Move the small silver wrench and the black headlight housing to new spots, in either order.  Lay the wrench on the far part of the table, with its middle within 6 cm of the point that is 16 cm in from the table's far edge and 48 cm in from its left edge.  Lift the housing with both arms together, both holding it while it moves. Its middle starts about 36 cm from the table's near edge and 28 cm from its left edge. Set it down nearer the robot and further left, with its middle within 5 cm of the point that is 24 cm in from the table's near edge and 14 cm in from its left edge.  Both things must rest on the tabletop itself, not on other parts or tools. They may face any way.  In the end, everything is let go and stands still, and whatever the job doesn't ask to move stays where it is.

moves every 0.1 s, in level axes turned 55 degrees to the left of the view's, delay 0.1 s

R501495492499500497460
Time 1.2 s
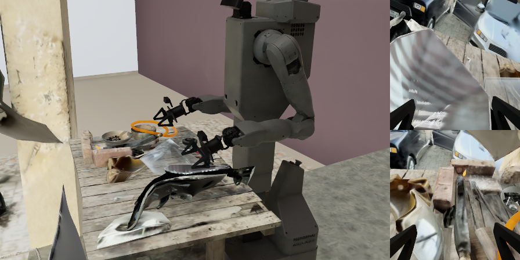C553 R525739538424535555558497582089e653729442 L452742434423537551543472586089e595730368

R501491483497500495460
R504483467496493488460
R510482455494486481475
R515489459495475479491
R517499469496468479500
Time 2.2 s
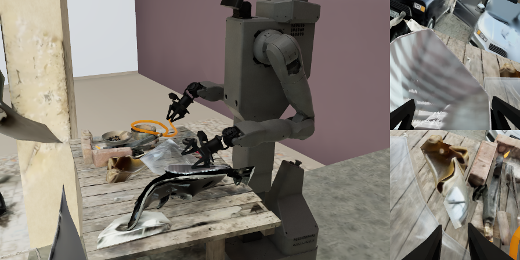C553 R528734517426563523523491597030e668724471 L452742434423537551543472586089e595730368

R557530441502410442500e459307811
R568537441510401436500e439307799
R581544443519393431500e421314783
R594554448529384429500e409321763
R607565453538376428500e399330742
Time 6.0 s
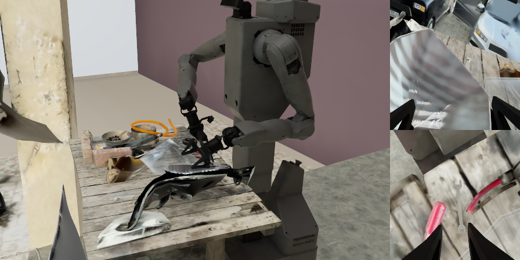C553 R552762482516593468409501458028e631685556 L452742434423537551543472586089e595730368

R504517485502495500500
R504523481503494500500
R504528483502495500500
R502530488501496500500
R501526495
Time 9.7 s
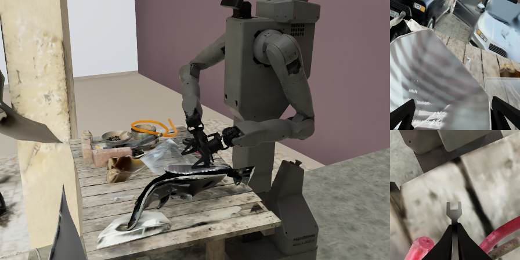C553 R555785475521594473414504448006e626697549 L452742434423537551543472586089e595730368

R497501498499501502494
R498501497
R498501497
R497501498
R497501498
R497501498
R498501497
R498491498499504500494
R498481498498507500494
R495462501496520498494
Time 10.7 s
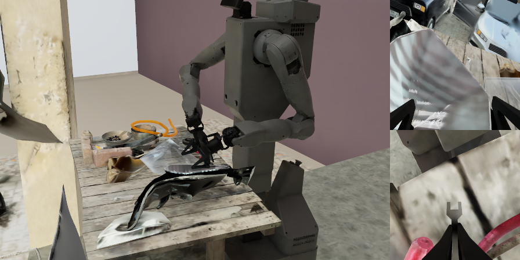C553 R554783474519594472413503451006e628696550 L452742434423537551543472586089e595730368

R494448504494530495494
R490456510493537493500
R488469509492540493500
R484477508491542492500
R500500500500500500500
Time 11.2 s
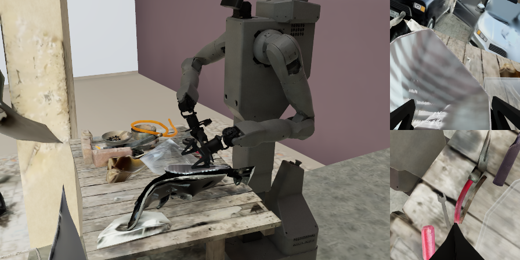C553 R544761477499587451402509517000e636690552 L452742434423537551543472586089e595730368

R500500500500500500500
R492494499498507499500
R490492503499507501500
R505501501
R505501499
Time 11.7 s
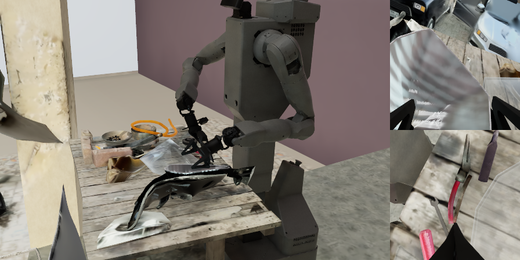C553 R543761477497587451402507518000e638689552 L452742434423537551543472586089e595730368

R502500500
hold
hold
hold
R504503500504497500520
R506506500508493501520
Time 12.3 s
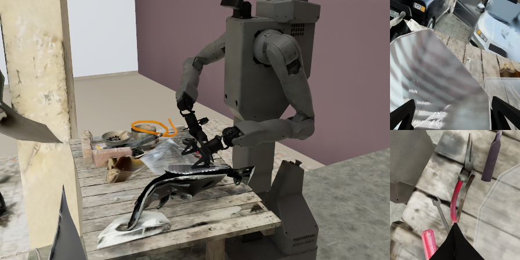C553 R543761477498588452402507517002e638690552 L452742434423537551543472586089e595730368

R510509497513487502516
R509510498517484503500
R509511496518482503500
R508512496517482504500
R505519497515485504500
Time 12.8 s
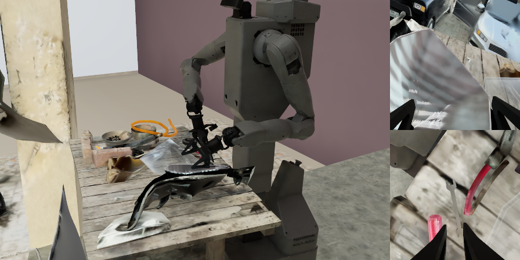C553 R551769478505598479400504493019e633691552 L452742434423537551543472586089e595730368

R505525497513488503500
R502525496507493502500
R499523497503497500500e500515489
R497515500e504512490
R501511497
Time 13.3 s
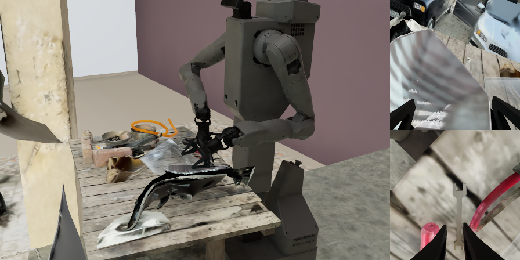C553 R552779477503600495402502479019e628696550 L452742434423537551543472586089e595730368

R506506495
R501502498
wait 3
R500499498
hold
hold
R499502499500500500505
R498504500500500500505
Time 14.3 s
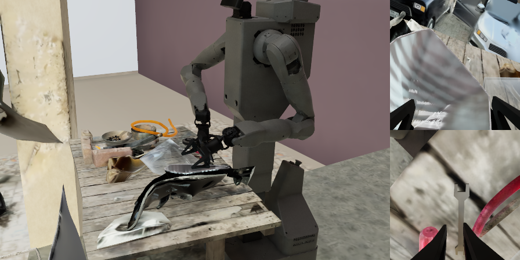C553 R553781477504600496402503479021e629698548 L452742434423537551543472586089e595730368

R499505499
R500506499
R500506499
R500506499
R500505499e504505495
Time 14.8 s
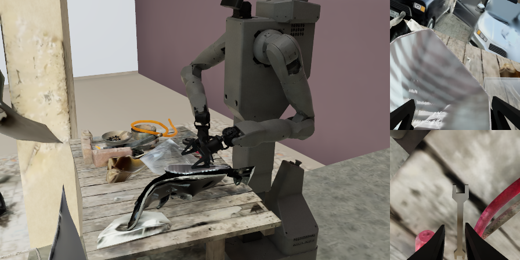C553 R552783477504600496402503479023e629698548 L452742434423537551543472586089e595730368

R501505498e505505495
R502506497
R501506499
R500500500
R500500500
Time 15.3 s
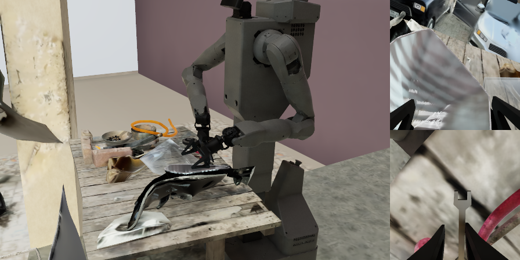C553 R553785477505600495402504479023e630700546 L452742434423537551543472586089e595730368

hold
hold
R499501500500500500476
R498501500500500500476
R497501500500500500490
R496501500500500501494
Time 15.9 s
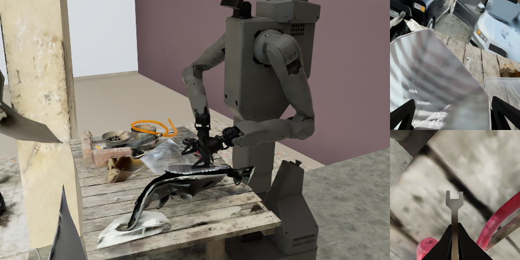C553 R554785477506600495402505479007e630700546 L452742434423537551543472586089e595730368

R496501499500500501494
R497501499500500501494
R497501499
R497501499
R497501499
R497502499
R497501499
R497501499
R497498499
R497495499
R497491499
R497489500
R499492501
R501496501
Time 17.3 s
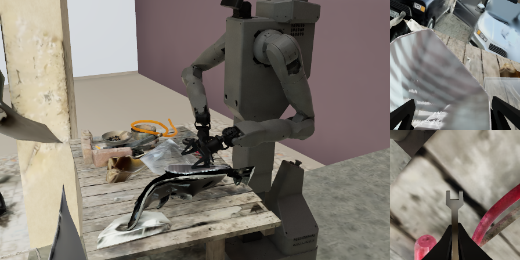C553 R552783476505600495402504478007e629700547 L452742434423537551543472586089e595730368

R501498501
R501498501
R501499501
R501499501
hold
hold
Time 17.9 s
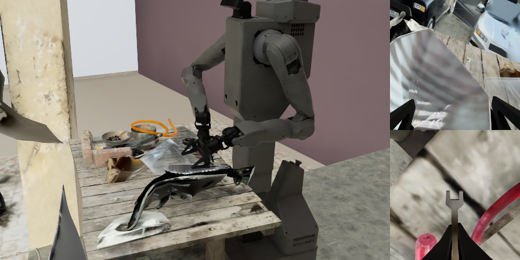C553 R553783476505600495402504478007e629699547 L452742434423537551543472586089e595730368

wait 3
R500493500499502500494
R500485500498505500494
R499469502494512501494
R499458503491518501494
R494460506488526502494
R491469506485530501494
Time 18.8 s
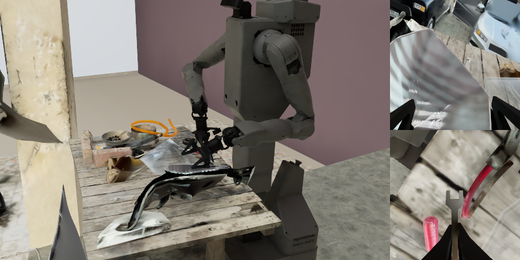C553 R549768477500599484400500499007e634696549 L452742434423537551543472586089e595730368

R489476506484532500494
R488480506484532500494e533502487
R478479506484531500494e523512482
R465475506481535499494e515521478
R448473507480531498494e492531478
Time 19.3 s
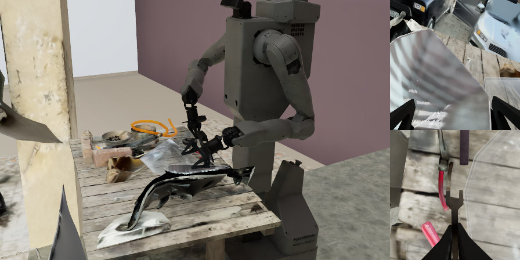C553 R539754481483592464413503549007e644694546 L452742434423537551543472586089e595730368

R436473508483523499494e470536480
R430479509489513500494
R429481508492507500494
R427482510495508500494
R419482517497511499494e420458544
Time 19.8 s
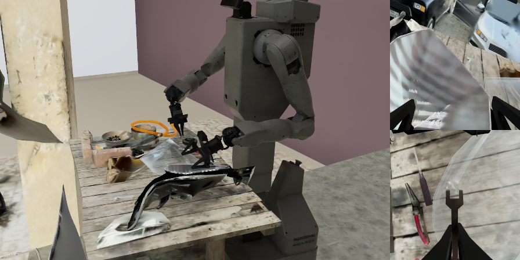C553 R512744484472583452431518570007e630705541 L452742434423537551543472586089e595730368

R403481525499518499494e408448546
R384481531501525499494e395445542
R368481536504534498494e383441537
R355481538506541498494e373444527
R344483542509549497494e366455512
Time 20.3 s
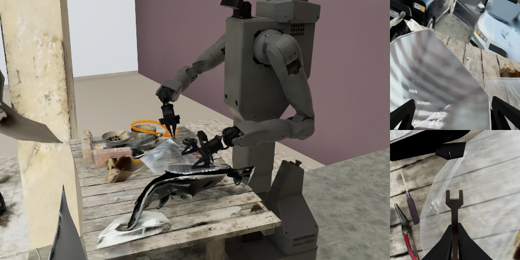C553 R495742486467581452438519576007e615699549 L452742434423537551543472586089e595730368

R335485548512556496494e360468494
R330488552515562495494e354479476
R330490550516566493494e349486458
R334501547516569490494e345490439
R339511543515571487494e340489422
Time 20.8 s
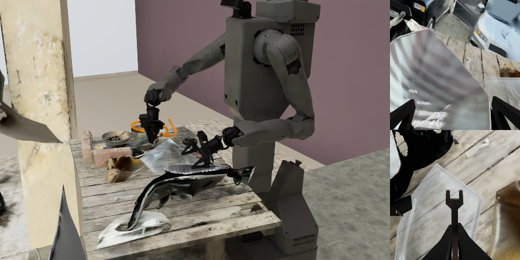C553 R461739496450582472471514595007e591696548 L452742434423537551543472586089e595730368

R358536535512569481494e346490410
R375557530509568477494e350489398
R398571523505562474494e364489398
R419580516503557472494e377489397
R437575510501549474494e394486407
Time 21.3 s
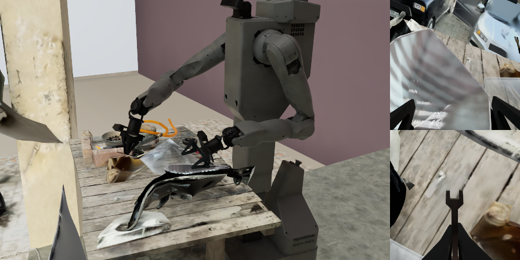C553 R432747505448585497512511599007e564696535 L452742434423537551543472586089e595730368

R452567505501542476494e409485417
R466554502501534480494e427486431
R476539499501526485494e444488445
R484524497501518490494e461490460
R490511496501509494494e477494476
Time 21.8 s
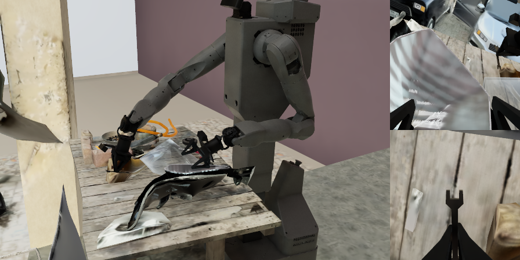C553 R420764508467594512547505588007e544694519 L452742434423537551543472586089e595730368

R495501496
R499499497
R501500504
R501501505
R501501503
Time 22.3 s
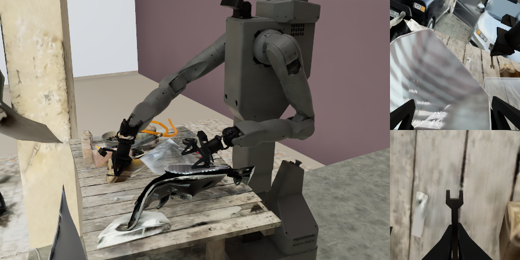C553 R417765504470595513550504586006e538693512 L452742434423537551543472586089e595730368

hold
hold
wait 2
R500505501500501500494
R500509501499501499494
R501517501498502497494
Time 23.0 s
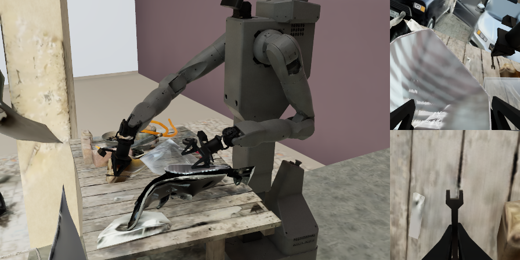C553 R418766506471595514551503586006e538693512 L452742434423537551543472586089e595730368

R500522499498502497494
R499524495497501497494e487494484
R499523494497501496494e485493482
R498518497498502497494
R495514498499502498494
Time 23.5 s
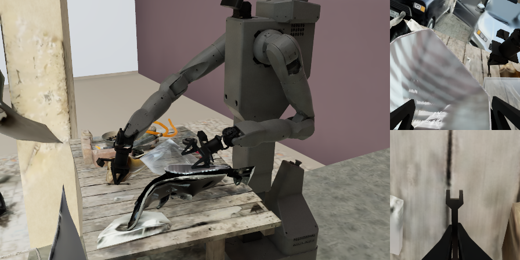C553 R419778508478597511555503584006e534692506 L452742434423537551543472586089e595730368

R497513498499501498494
R499513497499500498494
R500509496
R499504496499500499494
R500503497
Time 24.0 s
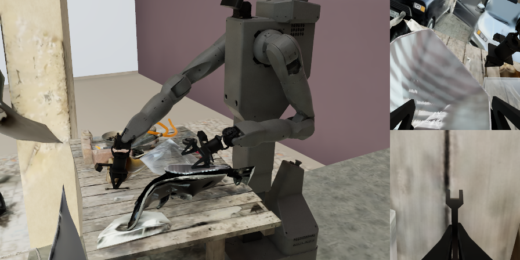C553 R418783508480598509556504582007e529690498 L452742434423537551543472586089e595730368

R500502498
R500501498
R500501498
R500501498
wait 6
R500500500500500500514
R500500500500500500508
R500493499500499500506 L500497498499501499500e487502475
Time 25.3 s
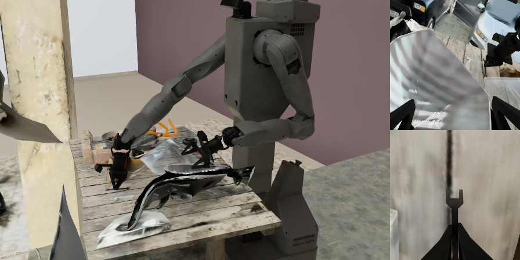C553 R418783508481598509557504582011e529690497 L452742434423537551543472586089e594730366

R501487498500498501500 L500493497497502498500e482503467
R501469495498496503500 L499485492493505496500e474505463
R503456499497495504500 L498479487491506494500
R507444499496490507500e528490561 L497479482491507493500
R508437492495486510500e529484562 L493480476491506494500e468503470
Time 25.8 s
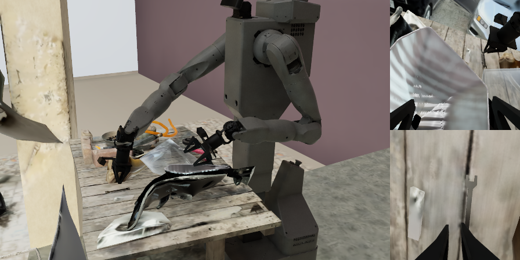C553 R418771502476597504550508586014e535690509 L453738431430549552546475585089e586731354

R514438479492480514500e536483564 L494488473492506494500e468500463
R520442467489474517500e540484560 L494492469491506494500
R527453460488470519500e541486554 L494496466491505494500
R532462458488469520500e539486547 L497498468491507494500e451472417
R533471458488469520500e533487538 L497501462490507493500e447460408
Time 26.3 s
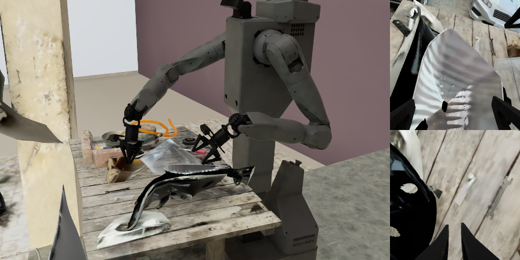C553 R424746486456587476511531594014e549684532 L450733419440562551550479584089e571730337

R529475459488470520500e525488528 L496502457488508491500e442448402
R524485457488471519500 L494504452487508490500e437437400
R521493455488471519500 L494507449486509489500e436428402
R518504457490475516500 L495511452486509489500e439428411
R514510462492480513500e500517489 L495515454486509489500e443428420
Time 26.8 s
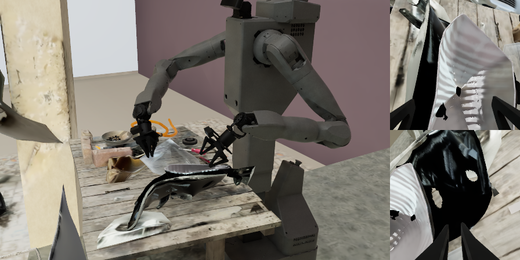C553 R436740466453563438456544578014e558682542 L450734409449570549555482582089e558718314

R507510475495488508500e500519487 L495514462488508491500e447432432
R503509485496494505500 L496512469490506493500e452437442
R502505494499497502500 L497508478492505495500e463451458
L498506486495503497500e475466473
R497497502 L499503492497502498500e486482486
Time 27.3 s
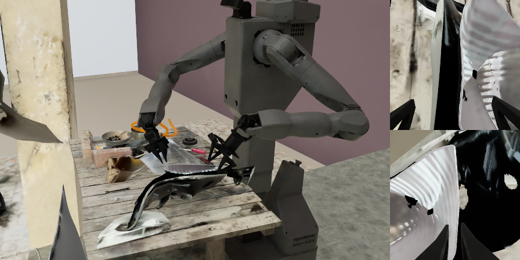C553 R441745454461553425437544564014e558687538 L448738398459580544559486579089e545702295

R497497503 L500502497
R498498503
R499498502
hold
hold
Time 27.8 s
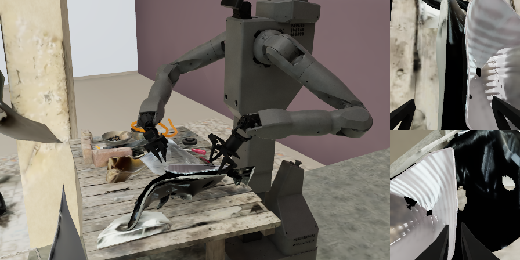C553 R440744455460553426438543565014e557687538 L448738397459580544559487579089e542698292

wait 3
R498502498500501500540 L498502501
R497504496500501500540 L496505502
R495508490499501500527 L492510505500501501500e474481489
R494512485499501500508 L489514509e464475487
R493515480e495519481 L487517510499503501500e458474489
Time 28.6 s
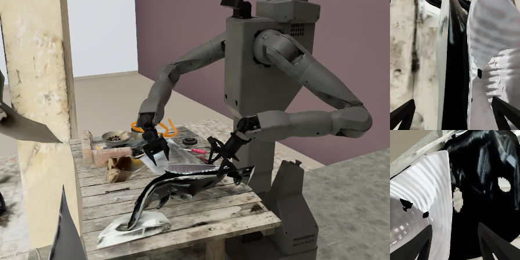C553 R437745454457553427439543567054e556688536 L446742399460580545559485579089e538696292

R493514479e494519479 L485518508498503501500
R495514481 L486512508
R497513484 L489508509e476491501
R497507490 L492505507e476485497
R498504494 L494503503
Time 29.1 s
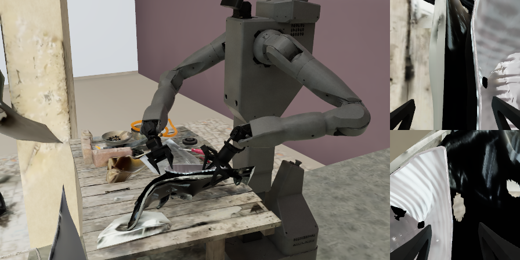C553 R434751447458554427439543567054e554694530 L443750403461580545561485578089e526691290

R499502497 L495499501
R500502499 L497497502e496497500
L498498501e496496499
L499499500
L499499500
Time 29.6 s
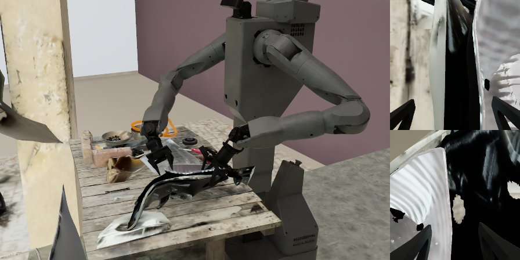C553 R434751447458554427439543567054e553694529 L441750403461580545561487578089e522687290

hold
hold
R500500499500501500460 L500500500500500500460
R500500499500501500460 L500500500500500500460
R501501499500500500460 L500499500500500500460
R500501501500500500480 L499500499499499501460
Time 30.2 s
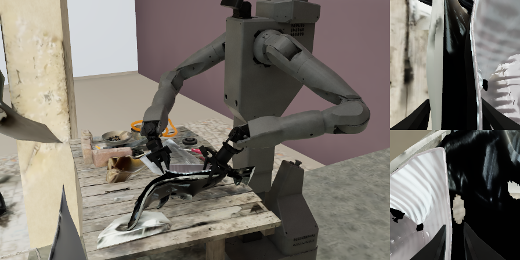C553 R434751446458553426439543566014e553694528 L442750404461580546561486578051e521687289

R498501503501501500492 L498501498499499501460
R498501502501501500492 L497500498499499501460
R499501502501501500492 L498500498499499501460
R499501502 L498500498
R499501502 L498501498
R499501502 L498500498
L498500498
L498501498
L498500499
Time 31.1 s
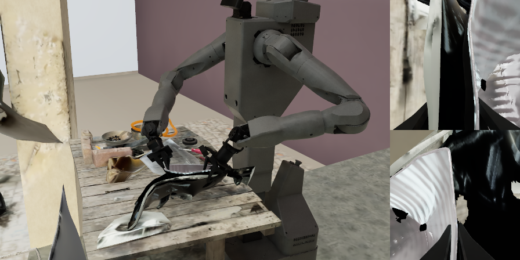C553 R434751445458553426439544566009e553694528 L442749404461580546561485578048e521687289

L498501498
L498500498
L499500498
L499501499
R500497500 L499497499
R500493500 L498493499
R500483500 L501485500e492486495
R501473498 L501475501e490482493
R500465494 L502468496
R500459490 L502463493504502500490
